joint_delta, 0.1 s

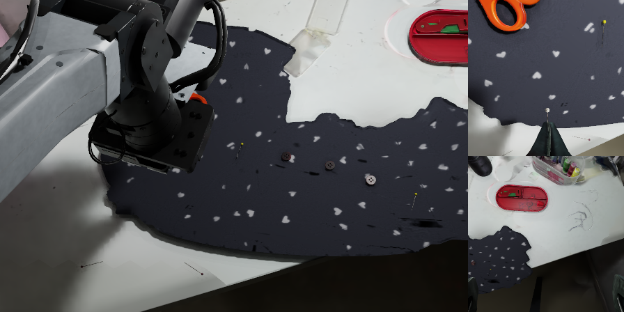R joints -12 77 99 -84 -6 -12, 279 -271 312, 47 1 -88, 3 -100 0, 98. L joints -20 90 62 -62 0 -2, 252 138 84, 1 0 -100, -30 -95 0, 0. Camera -1 3 708, 38 10 -92, 3 -100 -9

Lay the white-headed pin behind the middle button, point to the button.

R500500500500500500501 L436560558490500421500
